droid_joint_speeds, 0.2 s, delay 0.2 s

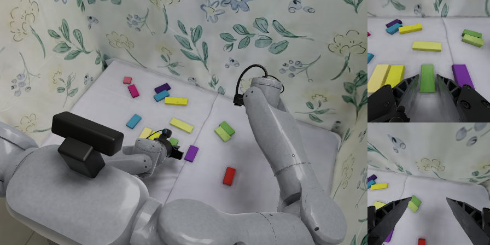R joints -39 -41 34 -94 105 51 -49, 553 -203 190, 53 7 -84, 15 -99 1, 78. L joints 82 -69 -35 -102 -63 26 65, 387 32 17, 64 0 -77, 0 -100 0, 39. Camera -103 -235 1032, 50 22 -84, 40 -92 0

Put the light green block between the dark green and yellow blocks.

[0.00, 0.00, 0.00, 0.00, 0.00, 0.00, 0.00, 0.00, -0.43, -0.19, 0.06, 0.22, -0.13, 0.46, -0.29, 0.00]
